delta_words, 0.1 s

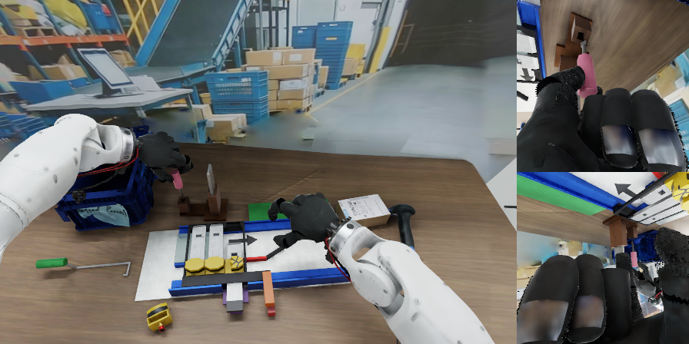R 38 539 354, -74 67 3, 18 24 -95, 35, tips -18 -118 192, -14 -169 192, -19 -128 102, 4 -122 105, 16 -120 95. L -216 530 511, 22 97 -12, 56 -3 83, 18, tips -14 119 192, -17 153 195, -21 118 118, -1 113 120, 10 115 110. Camera 684, 0 71 70, 100 1 0

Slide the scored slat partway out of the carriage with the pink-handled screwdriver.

R right 0 open 3t500500500i500501500 L right 1 down 3 away 1 tipaway 0 close 18t500500500i500500500r500500500
